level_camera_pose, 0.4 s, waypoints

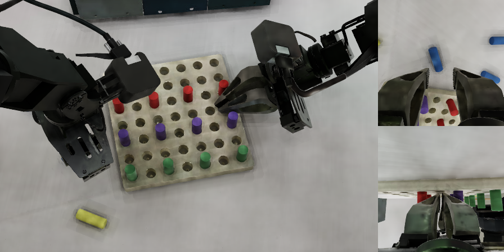R 52 674 344, -82 55 -15, 17 -2 -99, 2. L -156 650 282, -14 98 14, -50 -20 84, 31. Camera 702, 0 91 42, 100 0 0
R513669336418555485517498401002 L461663320486598514450480584031

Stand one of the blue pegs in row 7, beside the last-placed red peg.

R513672334420557483519497402002 L461669322476593473426501568031
